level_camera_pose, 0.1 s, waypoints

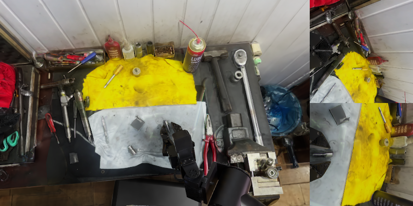R 50 809 155, -23 64 73, 95 0 30, 25. L -399 645 150, 39 61 69, 87 -1 -49, 0. Camera 836, 0 96 29, 100 0 0
R513702289477564573595500530025 L400661288539561569587499451000

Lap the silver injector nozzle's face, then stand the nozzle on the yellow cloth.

R512703289476564573595500530024 L400662288539560569587499452000
